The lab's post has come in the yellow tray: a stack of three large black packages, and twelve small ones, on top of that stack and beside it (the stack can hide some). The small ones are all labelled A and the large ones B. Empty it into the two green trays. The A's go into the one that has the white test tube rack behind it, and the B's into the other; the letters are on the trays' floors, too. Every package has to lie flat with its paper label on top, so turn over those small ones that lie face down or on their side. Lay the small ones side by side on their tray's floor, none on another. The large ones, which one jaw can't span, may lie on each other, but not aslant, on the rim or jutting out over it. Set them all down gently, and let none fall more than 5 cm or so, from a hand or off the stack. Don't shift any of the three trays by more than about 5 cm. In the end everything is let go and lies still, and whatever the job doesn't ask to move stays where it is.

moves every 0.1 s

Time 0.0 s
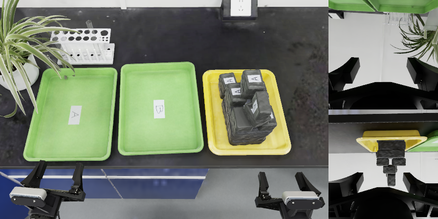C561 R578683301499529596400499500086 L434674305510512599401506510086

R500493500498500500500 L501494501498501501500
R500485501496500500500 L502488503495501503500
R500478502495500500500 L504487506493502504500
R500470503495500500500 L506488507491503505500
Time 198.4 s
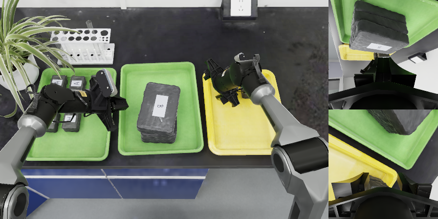C561 R541692377481590540444457571061 L472674349564568536458492590000

R535502520510483485500 L487489498502480493500
R536502519510483484500 L486491498502480493500
R536502519510484484500 L484492498501480493500
R536503518509484483500 L483493498501480493500
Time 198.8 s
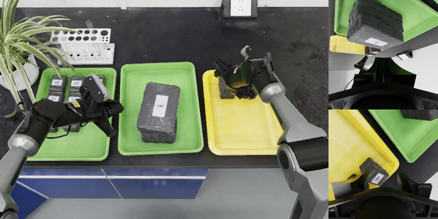C561 R552692381486588545426461554061 L469671345561563547442495581000

R536502517509484483500 L482495497501480493500
R536502517508484483500 L481497497501480493500
R537502516508484482500 L480498496500480493500
R537502516508484482500 L484500501500485496500
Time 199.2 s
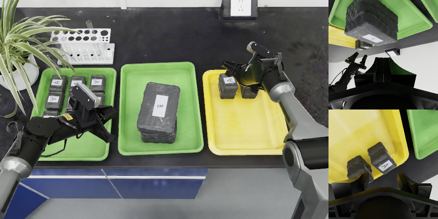C561 R561692385491587549413469539061 L465669341558558557430500571000

R537502515508484481500 L489501506500490499500
R527502512506489487500 L492503510500494500500
R525502511505490488500 L493504510500496501500
R523501511504491488500 L493504510500496501500
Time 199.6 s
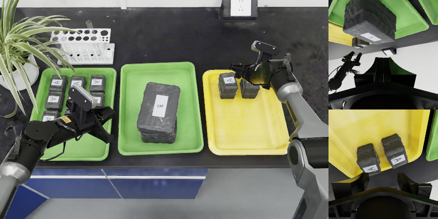C561 R571692387497585553404482523061 L464668340556557560426502567000

R523501511504491488500 L493504509500497502500
R518501509504493491500 L494504508500497502500
R516499509504494492500 L496503507
R515499509504495493500 L498501505
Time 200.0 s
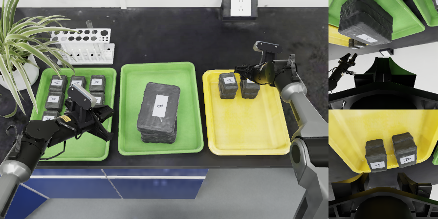C561 R576692388499584554402490515061 L463669342554558562424501565000

R515499508504495493500 L499500502
R514500508504495493500
R514500508503496493500
R514499508503496493500
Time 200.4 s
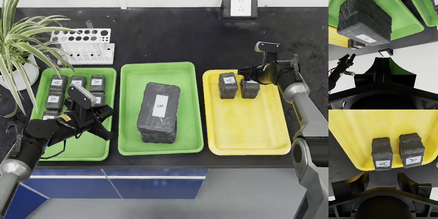C561 R578692388501584555401495510061 L462669342553558562424501565000

R513499508503496494500
R510499508503497496500
R508499508503498497500
R505499508503500498500
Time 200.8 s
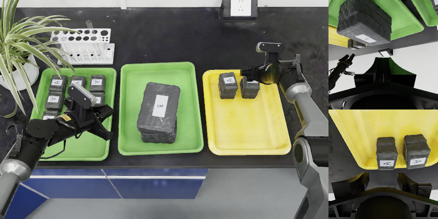C561 R581692388502584555400499506061 L462669342553558562424500565000

R504499508503500499500
R504499508503500499500
R504498508503500499500
R504498506503500499500
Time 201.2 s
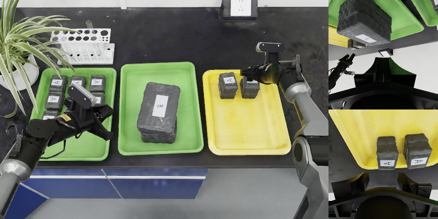C561 R581693389503583556400499506061 L462669342553558562424500565000

R503497504
R502498503
hold
hold
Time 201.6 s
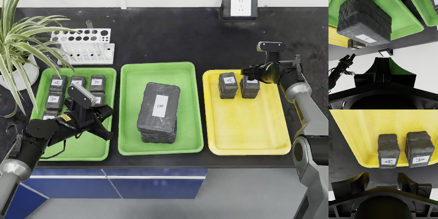C561 R582692390503582557400500506061 L462669342553558562424500565000

hold
R490501495
R481504491
R481517491
R483526493
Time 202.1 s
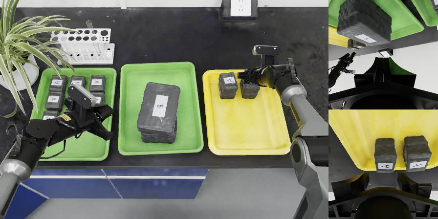C561 R579696389504582557400501506061 L462669342553558562424500565000

R489530497
R494532498
R496531498
R495529498
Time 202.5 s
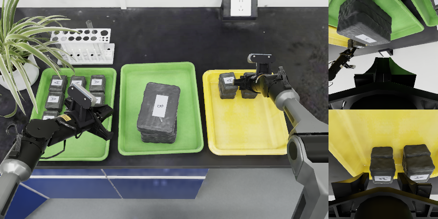C561 R578704389504582558400501506061 L462669342553558562424500565000

R495518498
R495509497
R495502497499499501460
R495499497500499501460
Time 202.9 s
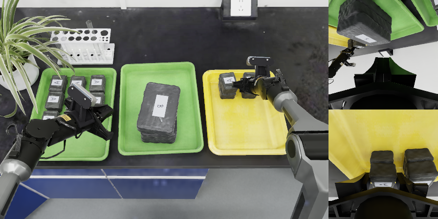C561 R578707389504581558400501506053 L462669342553558562424500565000

R495491497499499501460
R496482497499500501460
R493469495501498499460
R491456495504495497490
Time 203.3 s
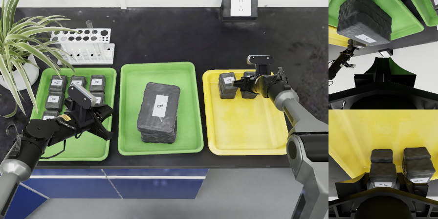C561 R578703388504582557400502505053 L462669342553558562424500565000

R491463496504495497490
R486465495507491494490
R482467493509488491490
R477466491511485488490
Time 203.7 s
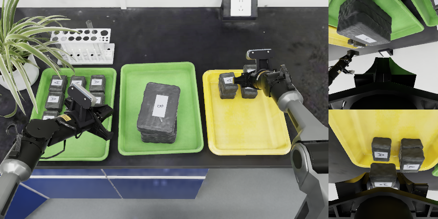C561 R575693387504577563400508496053 L462669342553558562424500565000

R475464492513483487490
R473465492514483488490 L497501502500500504500
R472467492514482488490 L494502504501499508500
R471469491514482488490 L489506507502498512500
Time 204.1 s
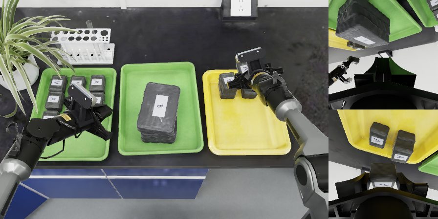C561 R567683385501568574405524479053 L461670342550561562424497565000

R469470491513481488490 L487510509503498515500
R467472491513481489490 L486512511504498517500
R465473491513481490490 L486513513505499518500
R464475491514481490490 L486513516507499519500
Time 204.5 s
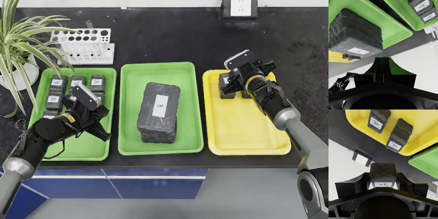C561 R560676383494560580413537466053 L458673344541566563425484565000

R463477491514481490490 L487511518508500519500
R461479491513480491490 L489507519510501519500
R460480490513480492490 L490504519511502519500
R459482489512480492490 L493500520513503518540
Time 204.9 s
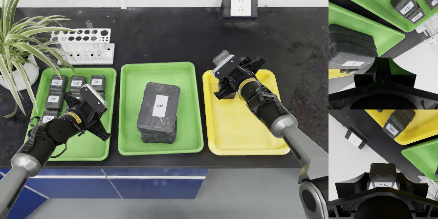C561 R548669380481549585429553454053 L455677348529568567433465565005

R458484489512480492490 L496497521515503517540
R457487489512480492490 L500494521516505516540
R456488488511480492490 L503492521517506515540
R456490487511479492490 L507491520517508515540
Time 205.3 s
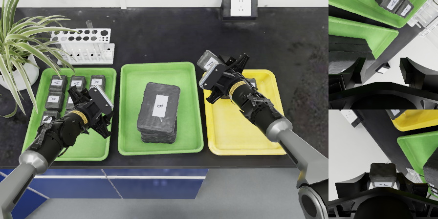C561 R536666378467541585447567447053 L456677352524564573444448564068

R456492487510480493490 L511489519518509514525
R456496487510479494490 L516486517519511513509
R456500487509479494490 L520484516520512511500
R457505487508479494490 L525483514520514510500
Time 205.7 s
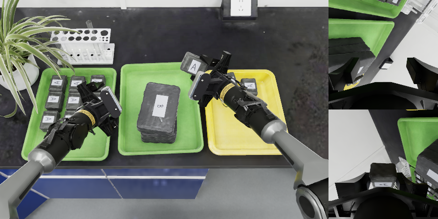C561 R523663374451535580468578446053 L460676356525558578457434562085

R457510487507480494490 L529482512520516510500
R457512487506480494490 L533482509520518508500
R458512487506480494490 L538481506520519507500
R461512487506480495490 L541481501519520504500
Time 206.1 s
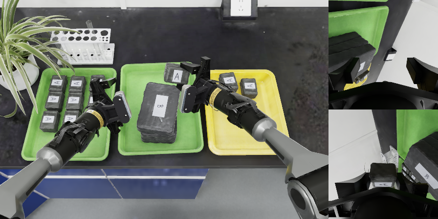C561 R512667370438534571486584447053 L467674358530551581473424558085

R466511488505483496490 L541482498517519502500
R472510490503486498490 L536483497515517501500
R478509492502489499490 L533485495513516501500
R482507494501492500490 L529486495511514499500
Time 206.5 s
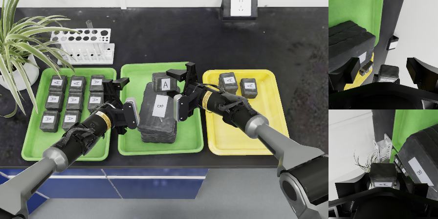C561 R503671366427535559503588452053 L476673357541544580485417554085

R485506496500494501490 L526487494510512498500
R487504497499496501490 L524487494509511498500
R489503497499497501490 L522487494508510498500
R490503498499497502490 L521487495508510498500
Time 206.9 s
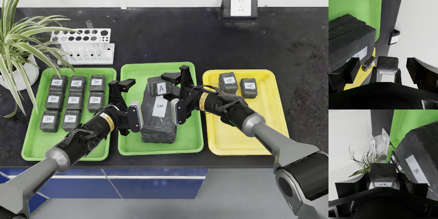C561 R500673365424536554509588454053 L480673356545543578490415552085

R490503498499497502490 L521487495508510498500
R490503498499498502490 L521487495508510497500
R493501500498500503490 L519487496508509497500
R494499501498501503490 L516487496507508496500
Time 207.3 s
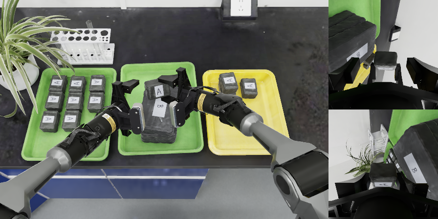C561 R498674364422536551512589455053 L482673355548542577492414551085

R496498502498502503490 L514487496507507496500
R496498502497502503490 L513487497506506497500
R497498502497502504490 L512488497506505497500
R497498502497503504490 L512488497506505497500
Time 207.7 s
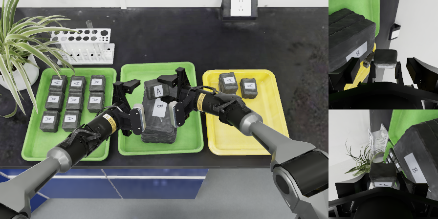C561 R497674364422536550513589456053 L483672355549541577493414550085

R498499501497503503490 L511489497505505497500
R499498501498502503490 L508491498504504497500
R500500502 L505494499502502498500
R501501502 L502497500
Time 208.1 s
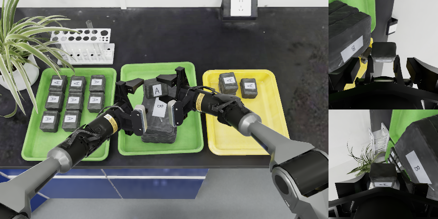C561 R496674364421535551509588454053 L485670354554536576493412547085

R501501501
hold
hold
L504502507
L508504513500501500500
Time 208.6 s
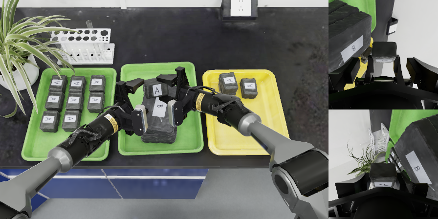C561 R496674364421535551509588453053 L486671355554537576493412548085

L510504516
L508501513
L507500511
L507499510
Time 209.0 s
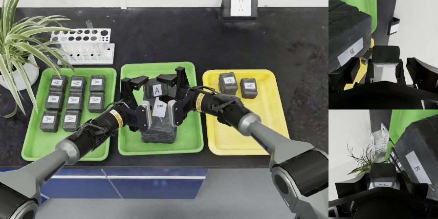C561 R496674364421535551509588453053 L489673359554537575493413548085

L506498510
L506498509
L505497508
L505497508
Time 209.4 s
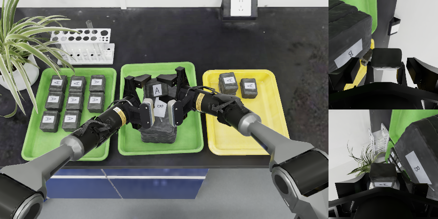C561 R496674364421535551509588453053 L490674361554538575494413549085

L505496508
L503495506503500499460
L502494504503500499460
L501493503503500499460
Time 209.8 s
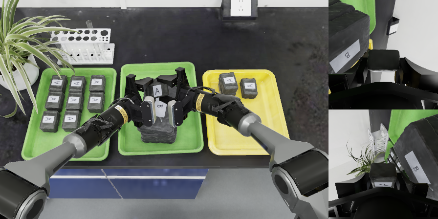C561 R497674364422535551509588453053 L491674363555536575492412548052

L501496501501500500460
L501496501501500501460
L501496501501500500460
L500497501
L500497501
L500497501
L500497500
L500497500
L500498500
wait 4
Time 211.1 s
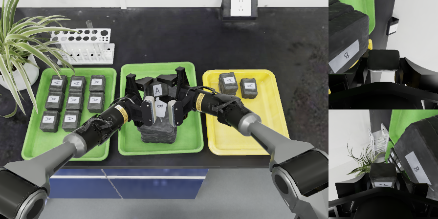C561 R497674364422535551509588454053 L491674363555536576493412547053

R500500500500500500520
R500500500500500500520
R501500500500500500517
hold
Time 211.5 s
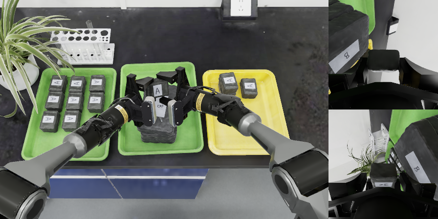C561 R497674364422535551509588453072 L491674363555536576493412547053

R508498495 L495497494
R515495490 L490495488
R526491494499504500500 L480499489495494495490
R533489499499507501500 L473507494490489491490
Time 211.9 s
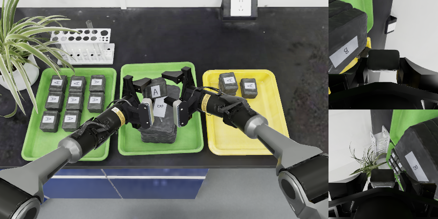C561 R500672363422534553507588453072 L490671360555535576492412546053

R534491512498512503500 L469514500488486489490
R534495524497516503500 L468517502487484488490
R526500523496514503500 L475515502489487491490
R528501526495516503500 L476515502489487490490
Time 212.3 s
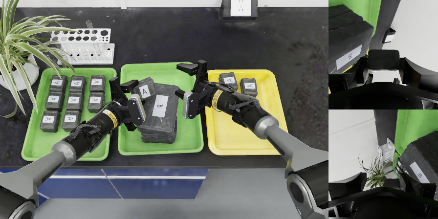C561 R511668368430533564496587451072 L481674360547538580473420554053

R529500530496518504500 L475515502489486489490
R524500525496515503500 L479514502491489491490
R527503526496516503500 L477516501491488491490
R531506528494517503500 L475517501490487490490
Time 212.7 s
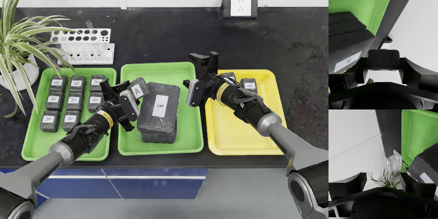C561 R518666375440532573484585450072 L476676361541540582461427556053

R525507522495513502500 L479516500491489492490
R529508523494515503500 L477516500491487490490
R531508524494516504500 L475518499490486489490
R524507518495513503500 L479515499492489492490
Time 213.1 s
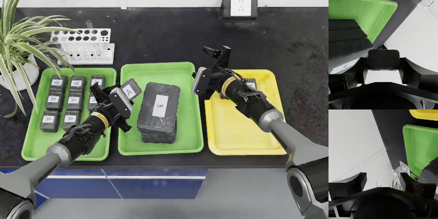C561 R528667384454534582468580449072 L469680361534543584444438555053

R528508518494514503500 L478517498491488491490
R531509519494515503500 L476518497491486490490
R536511520492517504500 L472521495489483488490
R539512519491518505500 L470523494489482487490
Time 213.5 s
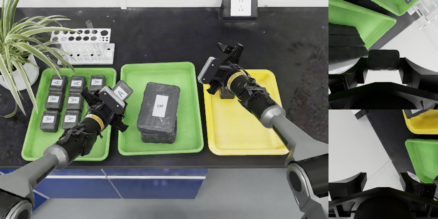C561 R538669389468539586453573450072 L462683361526547584429450550053

R538514516490518506500 L470523493489483487490
R537514514490518507500 L471523493489483487490
R535515511490517507500 L472523491489483487490
R534515509489517508500 L472524490489482487490
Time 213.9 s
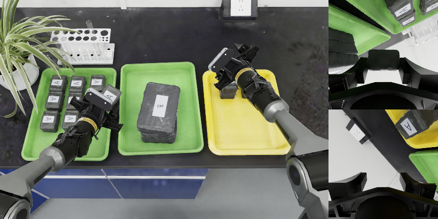C561 R551674393484548586435561454072 L454688359517552584414467538053

R532516507489516508500 L472525488489482487490
R530517505489515508500 L472526487489482487490
R528518503488514508500 L474526486490482487490
R526518501488513508500 L475527485490483487490
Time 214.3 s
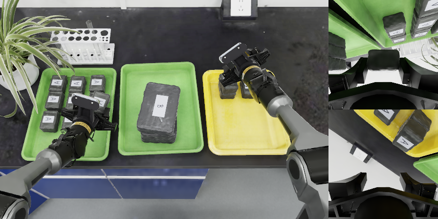C561 R560680394494559581419544462072 L446693356508558581403484521053

R523518499488512508500 L475529483490482488490
R521518497488512508500 L474532482489482488490
R518517496488511509500 L479535484491486491490
R516517495487511510500 L483539486492490494490
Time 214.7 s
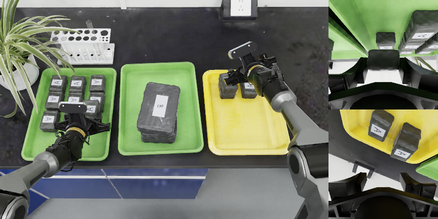C561 R565685392497570572408527470072 L439699352501563578400499502053

R513516494488509510500 L491541490494496498490
R510514494490507509500 L495538493495499500490
R508512495491505506500 L498533495496501501490
R507508498495502502500 L498524495497502502490
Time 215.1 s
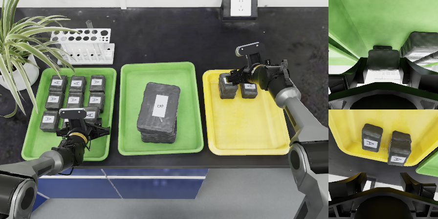C561 R567689390494577563403509479072 L438707352500564577400502498053

R506507497495501502500 L498522496497502502490
R505507496495502503500 L498521498497502502490
R505508496494502503500 L498521498497502502490
R505508496494501503500 L498520499497502502490
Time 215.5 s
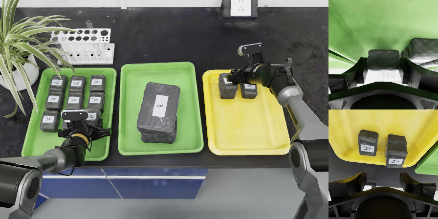C561 R567690389491580559402502482072 L438710353500564577400502498053

R505507497495501501500 L498516499498502502490
R506505498 L500515499498502501490
R506504499499499497500 L502514500498502501490
R506504499500498496500 L502514500498502501490
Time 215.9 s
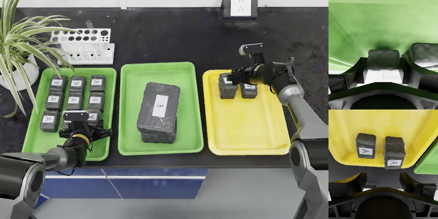C561 R567691388488582557401497484072 L438713353500564577400501498053

R506504499500498496500 L501511499498502502490
R506504499500498496500 L500509498498502502490
R506504500500499496500 L501508497498502501490
R504503499500499497500 L501508497498503502490
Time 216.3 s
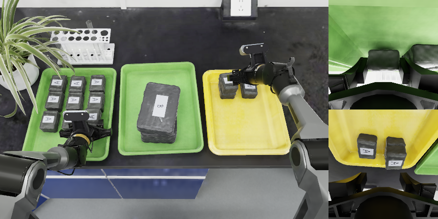C561 R567691388489582557401498483072 L438714354499564577400501498053

R503502500 L501509497498503502490
R502502500 L500507497498502501490
L499505497
L499503498
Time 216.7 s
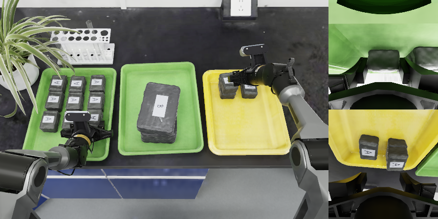C561 R568692388490582556401500483072 L439715354501565576400500501053

L499503498
L499502498
L499502498
L499501498
L499501498
hold
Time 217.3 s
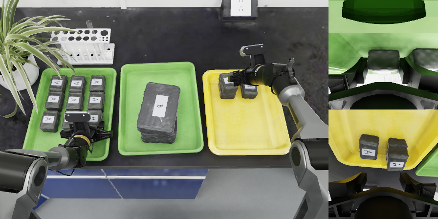C561 R568692388490582557401500483072 L438716353501565576400500500053

hold
hold
hold
R489500500 L500499500500500500514
R479501500 L500498500500500500510
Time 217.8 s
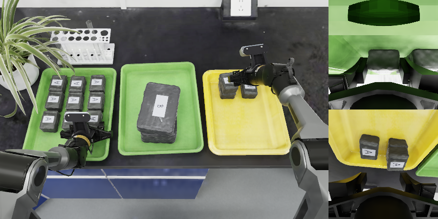C561 R568692388490582557401500483072 L438716353501565576400500500053

R469506499 L500498500500500500508
R463511498 L500497500
R472519498499499501500 L500497500
R483527498
